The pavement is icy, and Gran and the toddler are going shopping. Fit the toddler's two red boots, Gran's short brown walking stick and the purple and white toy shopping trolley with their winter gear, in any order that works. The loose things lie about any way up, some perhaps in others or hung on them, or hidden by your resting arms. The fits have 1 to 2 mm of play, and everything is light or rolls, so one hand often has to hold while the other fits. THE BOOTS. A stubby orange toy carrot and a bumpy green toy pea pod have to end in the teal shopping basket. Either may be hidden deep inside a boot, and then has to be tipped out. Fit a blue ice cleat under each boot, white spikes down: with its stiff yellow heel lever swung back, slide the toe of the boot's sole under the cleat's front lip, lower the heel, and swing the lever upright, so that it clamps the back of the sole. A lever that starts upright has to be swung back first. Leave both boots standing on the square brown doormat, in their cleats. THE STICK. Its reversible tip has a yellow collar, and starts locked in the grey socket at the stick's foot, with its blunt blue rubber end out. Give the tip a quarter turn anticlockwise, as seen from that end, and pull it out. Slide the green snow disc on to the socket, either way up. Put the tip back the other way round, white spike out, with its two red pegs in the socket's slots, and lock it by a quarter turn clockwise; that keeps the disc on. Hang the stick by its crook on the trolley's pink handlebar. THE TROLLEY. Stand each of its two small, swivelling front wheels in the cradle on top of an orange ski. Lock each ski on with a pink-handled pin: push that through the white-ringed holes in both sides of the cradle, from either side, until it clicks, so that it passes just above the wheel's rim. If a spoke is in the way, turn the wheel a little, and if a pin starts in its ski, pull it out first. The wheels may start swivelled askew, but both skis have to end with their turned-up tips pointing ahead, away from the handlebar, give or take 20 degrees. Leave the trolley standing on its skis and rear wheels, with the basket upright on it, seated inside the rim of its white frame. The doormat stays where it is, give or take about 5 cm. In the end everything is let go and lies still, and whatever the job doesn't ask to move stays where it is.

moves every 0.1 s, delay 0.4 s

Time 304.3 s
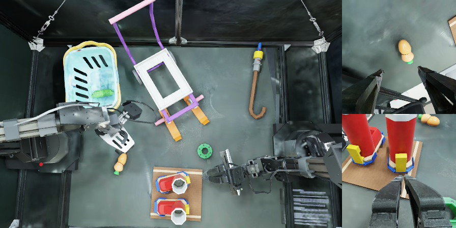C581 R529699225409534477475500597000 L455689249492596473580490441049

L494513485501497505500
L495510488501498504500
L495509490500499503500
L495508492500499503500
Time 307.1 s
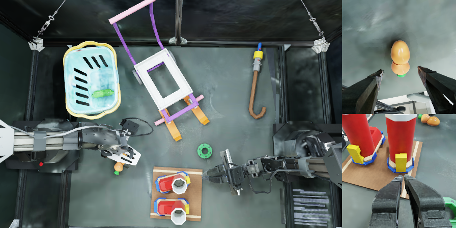C581 R529699225409534477475500597000 L454706236486594470593502463049

L499507498
L499508497
L499508497
L499508497
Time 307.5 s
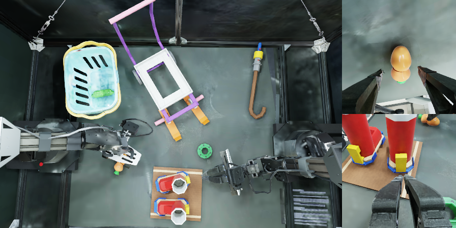C581 R529699225409534477475500597000 L454709235486594470594503465049

L499506498
L499503499
hold
hold
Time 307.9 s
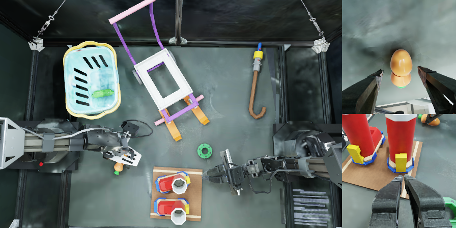C581 R529699225409534477475500597000 L453712235486594470593503465049

hold
L500500500500501499460
L500500500500501499460
L500500500500500500464
L500499500500500500474
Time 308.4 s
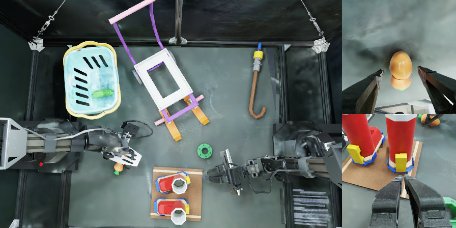C581 R529699225409534477475500597000 L453713234486594470593502465049

L499500500500500500475
L499500500500500500475
hold
hold
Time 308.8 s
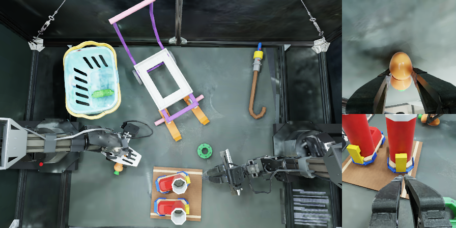C581 R529699225409534477475500597000 L453713234486594470593502464025

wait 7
L503480502500501499490
L505460505500502498490
L510447515500506495490
L516442525500509492490
L516444536501510491490
L514445543502512490490
L510451550503514489490
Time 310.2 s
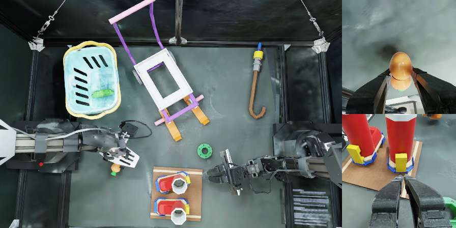C581 R529699225409534477475500597000 L453703235486594470591501460025

L507457556505515488490
L504467553505514490490
L502474548505512492490
L501479545505511492490
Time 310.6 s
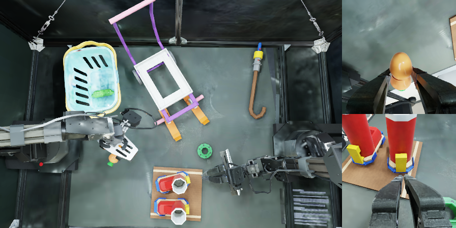C581 R529699225409534477475500597000 L456687246491596472584492447025

L502485530504506494490
L500486531505506495490
L499485535505510494490
L497484544506511493490
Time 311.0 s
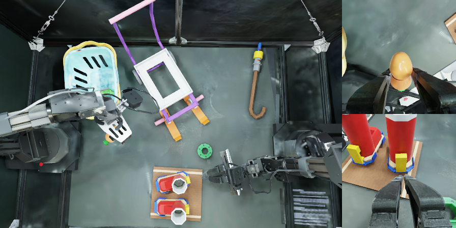C581 R529699225409534477475500597000 L455676264497597478570486430025

L498488532504506495490
L496489531505506496490
L493488535506510496490
L490487543507511496490
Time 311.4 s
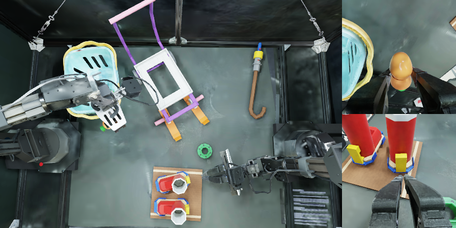C581 R529699225409534477475500597000 L454673275500598482560486421025

L494489533505506496490
L491492532505506497490
L488495535506510497490
L484496541507511497490
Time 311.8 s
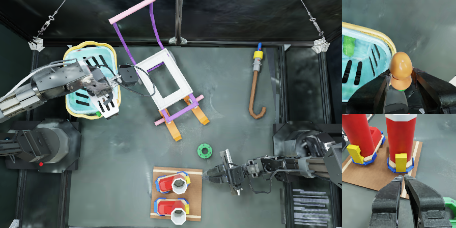C581 R529699225409534477475500597000 L450670286501599487549488414025

L489496533505506498490
L489503530505506499490
L486511531505508499490
L482517534505509499490
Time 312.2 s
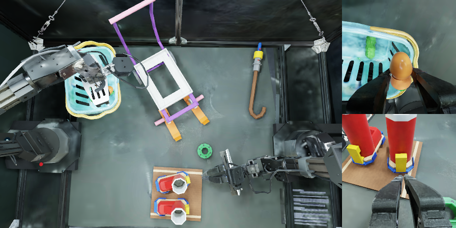C581 R529699225409534477475500597000 L445670296502600491537491408025

L486514524503505500490
L487520520503504501490
L487527518503506501490
L485532519503505501490
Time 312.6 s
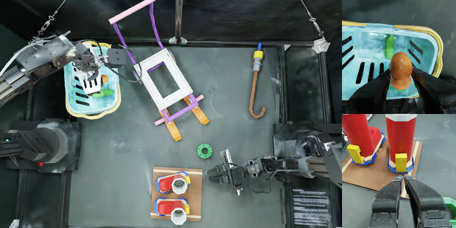C581 R529699225409534477475500597000 L440673306503600497527496404025

L488535516502503500490
L491539511501502500490
L494533507
L497531505
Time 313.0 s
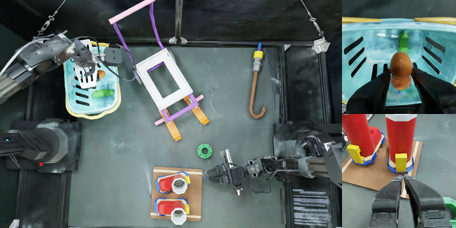C581 R529699225409534477475500597000 L435681312502600500520500402025

L499531505
L500530504
L499519504
L498516504
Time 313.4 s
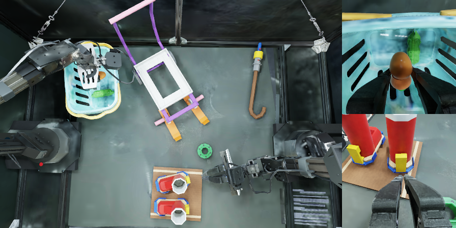C581 R529699225409534477475500597000 L433693314502600501517500402025

L499515503
L499516503
L499514503
L499512503
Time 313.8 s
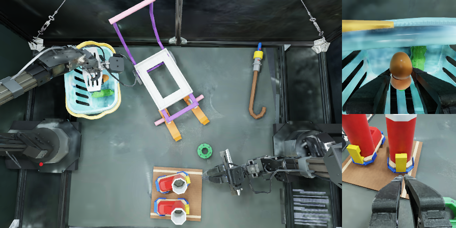C581 R529699225409534477475500597000 L433700314502600501517501402025

L500510503
L499510503
L500510503
L499508504
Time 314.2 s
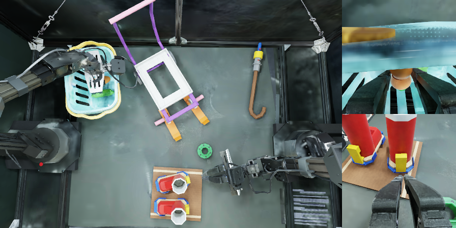C581 R529699225409534477475500597000 L433705314502600501517501402025

L499505503
L499503503
L499502503
L499502503
